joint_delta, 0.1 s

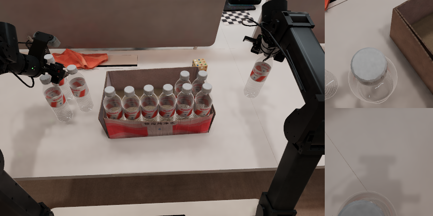R joints -3 109 117 -57 24 25, 487 -396 266, 56 -43 -71, -60 -80 1, 32. L joints 13 94 94 -50 25 29, 438 312 243, 62 -32 -72, -45 -89 1, 54. Camera -119 8 714, 64 -4 -77, -5 -100 1

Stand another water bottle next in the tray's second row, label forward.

R517485513523501485468 L500500500500500500501
